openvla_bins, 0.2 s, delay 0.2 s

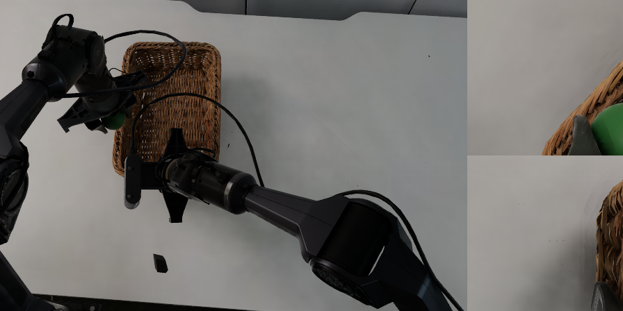R -125 37 896, -31 3 95, 0 -100 4, 12. L -221 -68 866, -1 37 93, 80 -56 24, 43. Camera 930, 0 -36 -93

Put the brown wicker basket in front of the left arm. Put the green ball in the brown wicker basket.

111 138 128 127 122 111 0 122 129 132 128 128 128 0
